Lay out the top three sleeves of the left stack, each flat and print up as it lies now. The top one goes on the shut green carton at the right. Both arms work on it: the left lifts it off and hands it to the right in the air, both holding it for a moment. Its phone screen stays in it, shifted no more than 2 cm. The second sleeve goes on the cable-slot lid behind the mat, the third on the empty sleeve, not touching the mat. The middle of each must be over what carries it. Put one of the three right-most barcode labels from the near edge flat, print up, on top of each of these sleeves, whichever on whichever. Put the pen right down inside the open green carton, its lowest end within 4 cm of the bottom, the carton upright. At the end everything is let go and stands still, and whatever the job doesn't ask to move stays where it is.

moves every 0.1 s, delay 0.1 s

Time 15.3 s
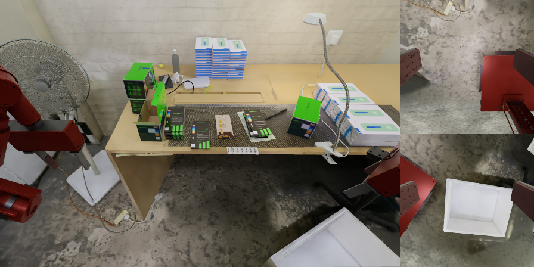C545 R600615317495598521580491559094e642593293 L396625335500600501600500499094e377601299 E500545

B518498502
B518498502
B518498502
B518498502
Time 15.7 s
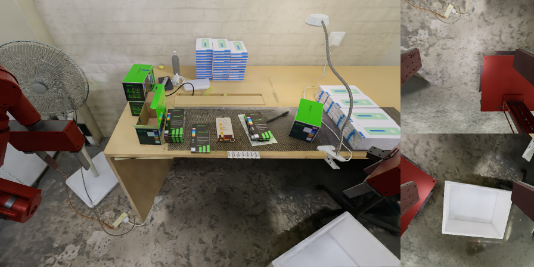C545 R598617318495598521581491558094e639595293 L395627339500600501600500498094e375603303 E500545

B518498501
B518497501
B518497502
B518497502
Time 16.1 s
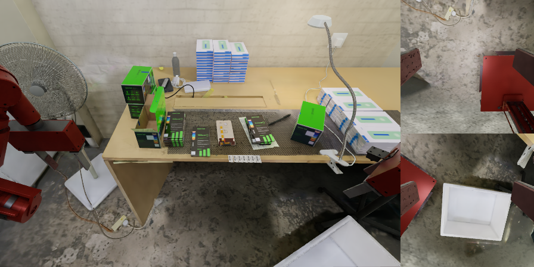C545 R602614316495598521581491558094e643593291 L398625336500600501600500499094e379600300 E500545

B518498502
B518498502
B518498501
B518498501
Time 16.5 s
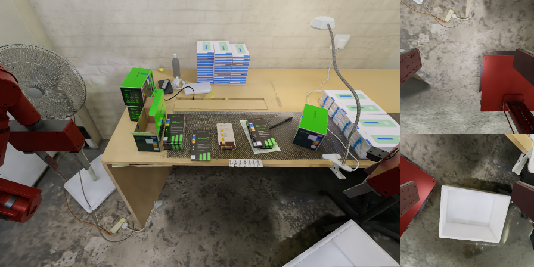C545 R603615318495598521580491559094e644593294 L399625338500600501600500499094e380601302 E500545

B518498502
B518498502
B518498502
B518497502
